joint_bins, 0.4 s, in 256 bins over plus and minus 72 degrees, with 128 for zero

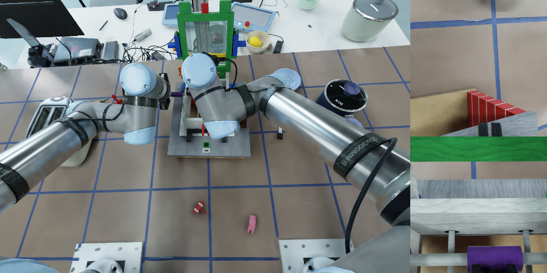R joints 114 -68 93 -140 -103 24, 622 -10 202, 44 -3 -90, -5 -100 1, 22. L joints -101 -107 -106 -26 95 -96, 644 140 192, 51 -1 -86, 86 -4 51, 5. Camera 182 -28 795, 41 4 -91, -2 -100 -6

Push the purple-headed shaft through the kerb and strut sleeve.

128 128 128 128 128 128 64 127 128 129 128 128 127 14
